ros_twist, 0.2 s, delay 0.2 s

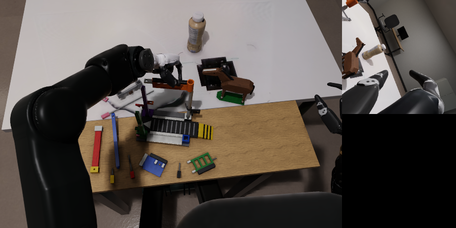R 427 -340 318, 85 52 -2, 25 -37 89, 34, tips -1 89 172, -2 142 179, -14 100 120, -32 100 120, -50 102 118. L 531 6 236, -33 -46 -83, 93 -28 -22, 11, tips -1 105 161, -4 137 172, 7 102 116, 26 106 115, 44 111 111. Camera 117 64 872, 44 -3 -90, -8 -100 0

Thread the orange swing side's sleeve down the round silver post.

right_twist: {linear: {x: 0.000, y: 0.000, z: 0.000}, angular: {x: 0.00, y: 0.00, z: 0.00}}
right_gripper: {position: 0.040}
right_thumb: {thumb_x: 0.000, thumb_y: 0.000, thumb_z: 0.000}
right_index: {index_x: 0.000, index_y: 0.000, index_z: 0.000}
right_middle: {middle_x: 0.000, middle_y: 0.000, middle_z: 0.000}
right_ring: {ring_x: 0.000, ring_y: 0.000, ring_z: 0.000}
right_little: {little_x: 0.000, little_y: 0.000, little_z: 0.000}
left_twist: {linear: {x: -0.001, y: -0.002, z: -0.001}, angular: {x: 0.00, y: 0.00, z: 0.00}}
left_gripper: {position: 0.000}
left_thumb: {thumb_x: 0.000, thumb_y: 0.000, thumb_z: 0.000}
left_index: {index_x: 0.000, index_y: 0.000, index_z: 0.000}
left_middle: {middle_x: 0.000, middle_y: 0.000, middle_z: 0.000}
left_ring: {ring_x: 0.000, ring_y: 0.000, ring_z: 0.000}
left_little: {little_x: 0.000, little_y: 0.000, little_z: 0.000}
